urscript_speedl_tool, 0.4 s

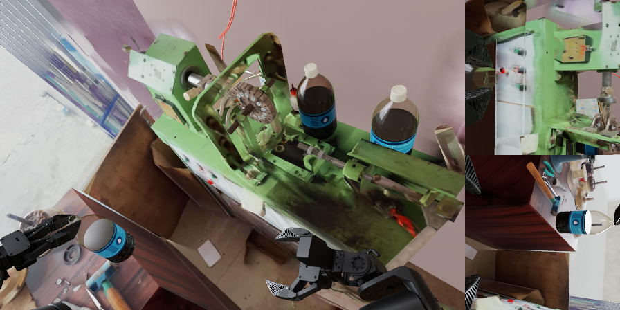R -152 763 204, -86 44 27, 31 0 95, 94. L -653 653 318, 54 52 66, 77 0 -63, 25. Camera 961, -25 80 55, 95 30 0

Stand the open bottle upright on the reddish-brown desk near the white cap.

speedl(in_tool([0.000, -0.001, 0.000, 0.01, 0.00, 0.00]), a=5) # right
rq_move(0) # right
speedl(in_tool([-0.101, -0.191, -0.143, 0.70, 0.00, -0.42]), a=5) # left
rq_move(255) # left
